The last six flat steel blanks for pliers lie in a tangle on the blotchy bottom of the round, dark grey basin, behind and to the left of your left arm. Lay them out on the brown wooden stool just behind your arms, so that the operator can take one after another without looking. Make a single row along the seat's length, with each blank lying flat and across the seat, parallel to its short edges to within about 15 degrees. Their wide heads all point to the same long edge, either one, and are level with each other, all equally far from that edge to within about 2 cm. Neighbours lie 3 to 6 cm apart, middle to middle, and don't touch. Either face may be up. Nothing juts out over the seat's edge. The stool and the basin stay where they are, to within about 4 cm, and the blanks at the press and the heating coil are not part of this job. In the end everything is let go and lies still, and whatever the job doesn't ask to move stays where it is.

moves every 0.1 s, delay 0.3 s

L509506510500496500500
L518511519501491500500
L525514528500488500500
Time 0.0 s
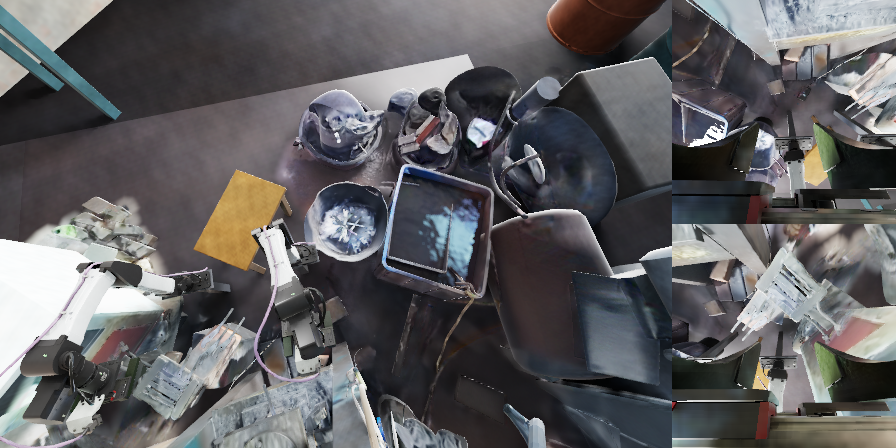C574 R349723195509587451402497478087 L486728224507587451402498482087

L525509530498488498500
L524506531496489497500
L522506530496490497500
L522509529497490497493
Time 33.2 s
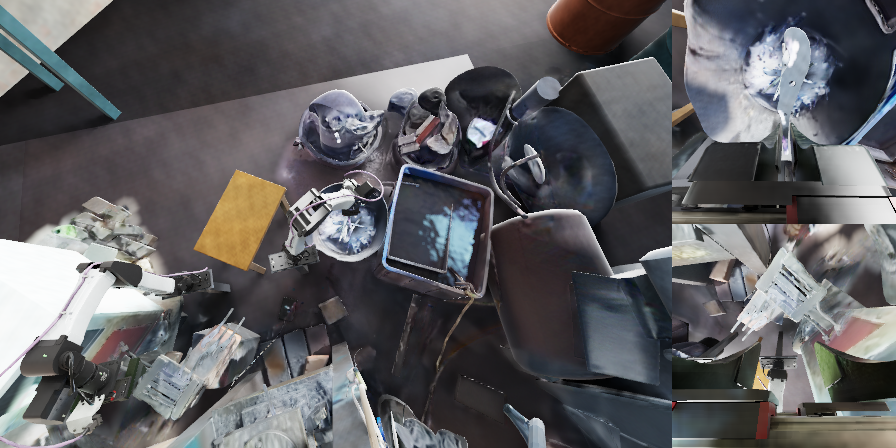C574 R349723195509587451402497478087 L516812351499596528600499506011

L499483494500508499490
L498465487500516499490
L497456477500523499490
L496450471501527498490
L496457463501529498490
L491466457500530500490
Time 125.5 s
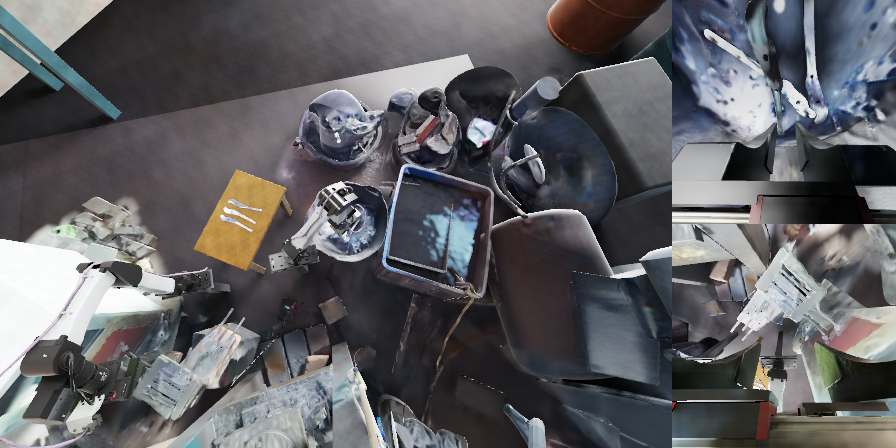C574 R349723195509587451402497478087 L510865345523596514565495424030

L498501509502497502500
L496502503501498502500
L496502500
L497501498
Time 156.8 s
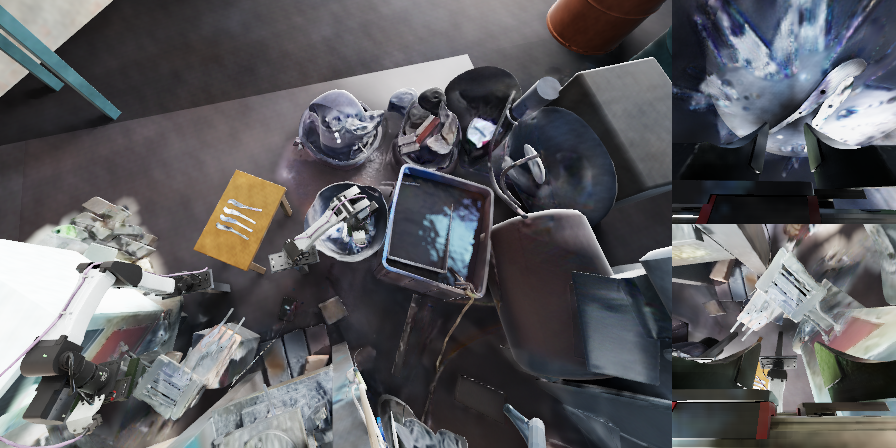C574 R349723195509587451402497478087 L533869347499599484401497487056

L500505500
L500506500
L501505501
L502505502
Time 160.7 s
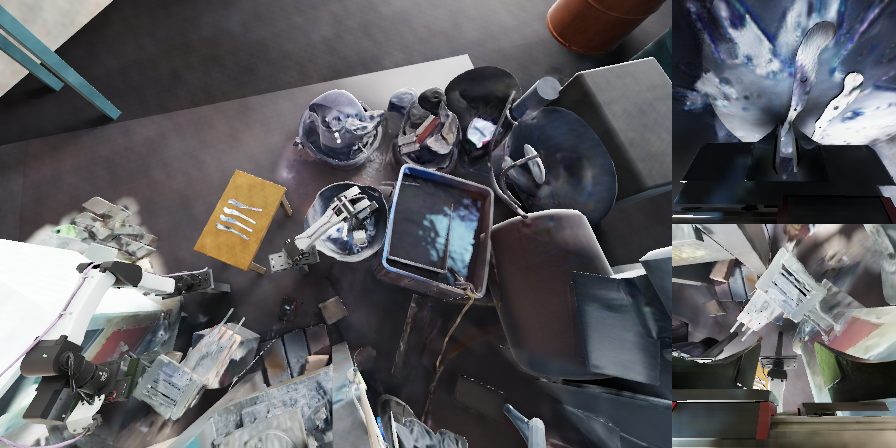C574 R349723195509587451402497478087 L533871348499599485401497486015

L496502495
L496502495
L496502495
L497502496
L497502496
L497502496
L496502495
L496502495
L496502495
L496502495
L496502495
L496502495
L496502495
L497501499498493500490
L498500503498486500490
L498500503498486500490
L498500505499481500490
L499500507499478500490
L500500509499475499490
L500500511499473499490
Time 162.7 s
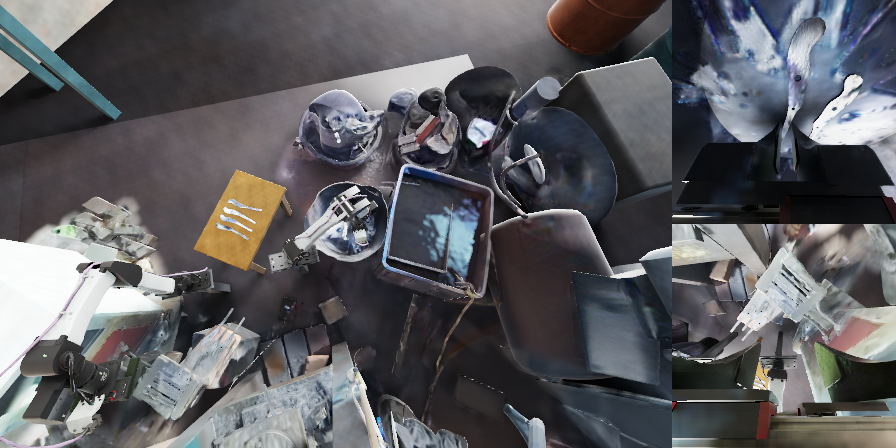C574 R349723195509587451402497478087 L532870349500599485403496478014

L501500509499479499489
L502500506500486499490
L503500504500492499515
L503500504500495498515
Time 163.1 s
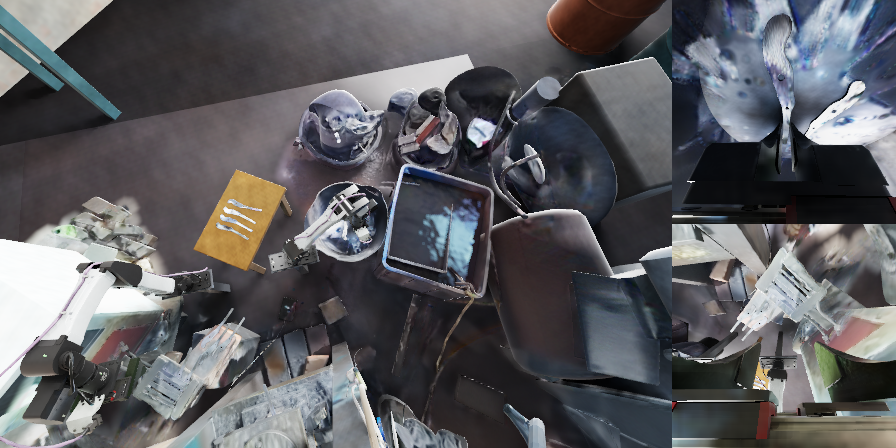C574 R349723195509587451402497478087 L532870351502599484410495456011

L503500504500497498514
L507501506501498497500
L508501506502499496500
L500500500500500500500
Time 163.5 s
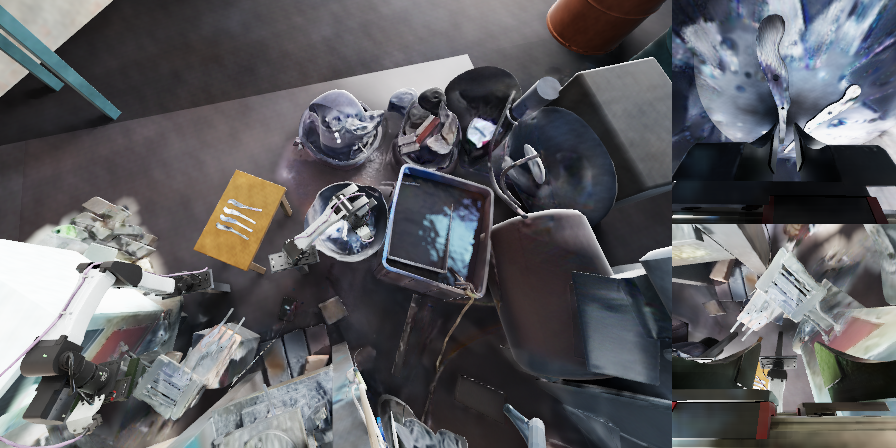C574 R349723195509587451402497478087 L530870351501599483413493451023

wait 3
L501502501501501498500
L503503502502503496500
L502503502502503496500
L503503502502502496500
L503503502501502497476
L502503502501502497476
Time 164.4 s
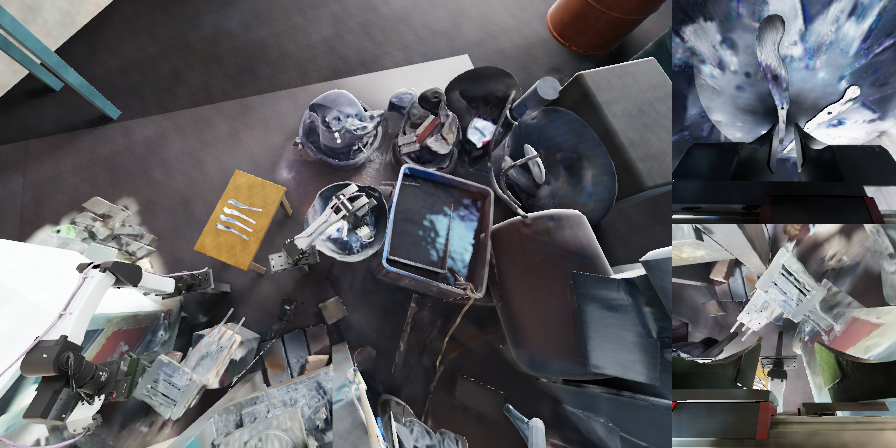C574 R349723195509587451402497478087 L530870351502599484413493450025

L500503500500502498488
L499503499500502499490
L499503499500502499490
L499503499500502499490
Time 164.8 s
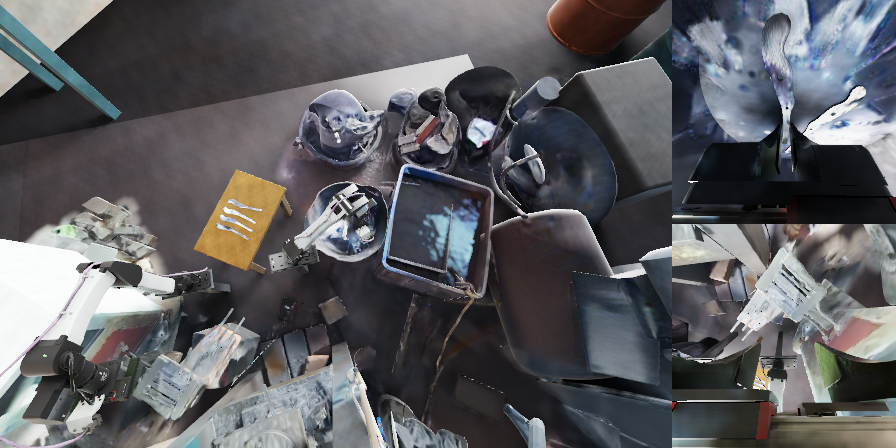C574 R349723195509587451402497478087 L531871351504599485413496450011

L499503499
L499503499
L499503499
L499503499
L499503499
L499503499
L499503499
L499503499
L499503499
L499503499
L499503499
L499503499
L499503499
L499503499
L499503499
L499500499
L499498499
L499496499
L499494499
L499494499
L499494499
L499495499
L499494499
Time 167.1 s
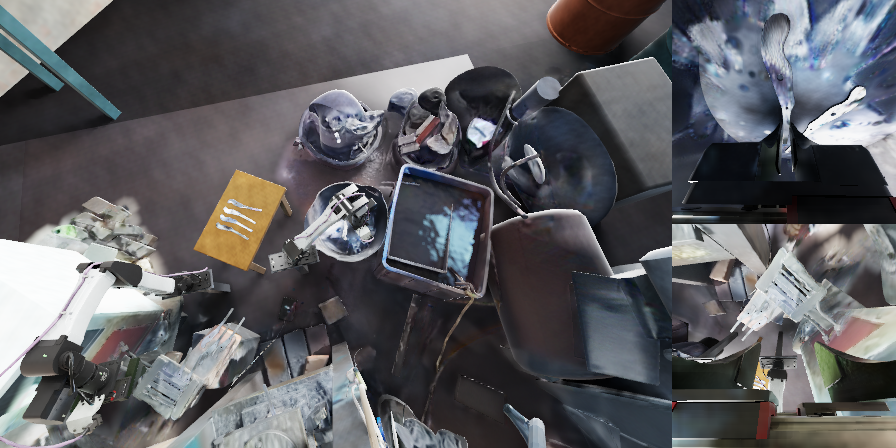C574 R349723195509587451402497478087 L531871351504599485413496450011

L499494499
L499494499
L499494499
L499494499
L499494499
L499494499
L499494499
L499494499
L499494499
L499493499
L499491499
L499490499
L499489499
L499489499
L499489499
L499489499
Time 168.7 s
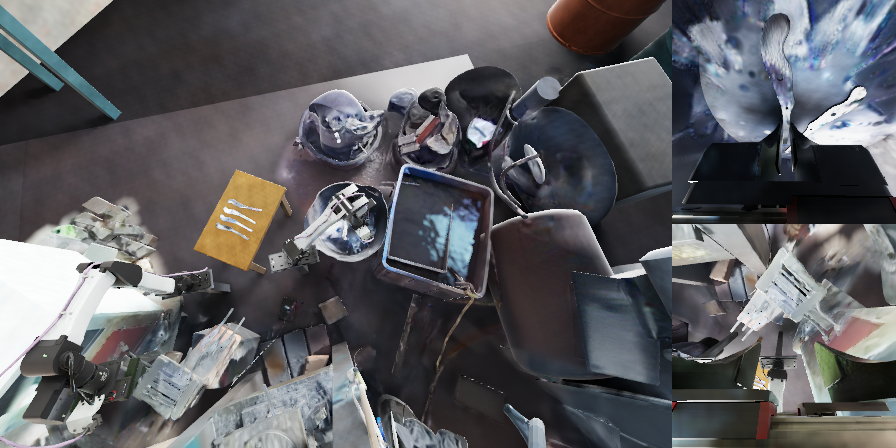C574 R349723195509587451402497478087 L531871351505599486413497450011

L499489499
L501489501
L504489502
L507489504
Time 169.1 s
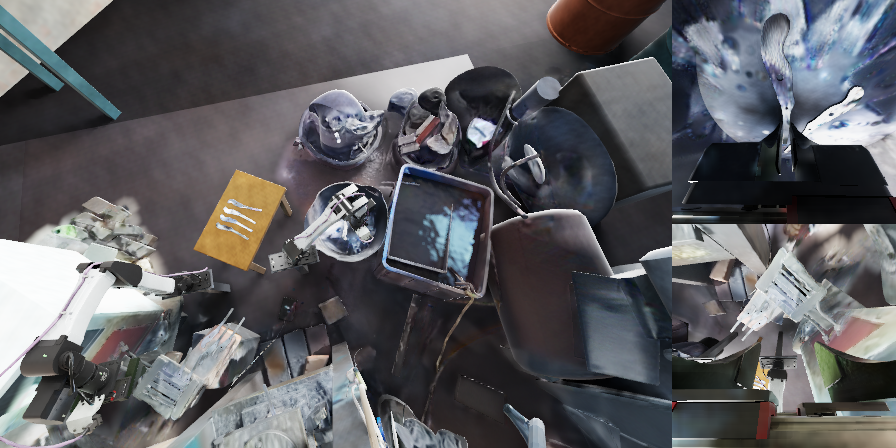C574 R349723195509587451402497478087 L530871351504599485413496451011

L510490506501501497490
L510492506502501497490
L508496505501501497490
L506499503
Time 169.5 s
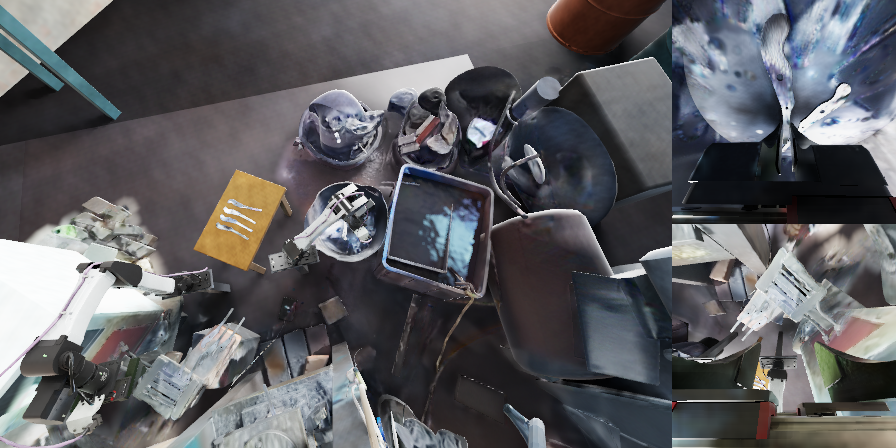C574 R349723195509587451402497478087 L528869350502599484413494452011

L505500502
L504500502
L504500501
L504500501
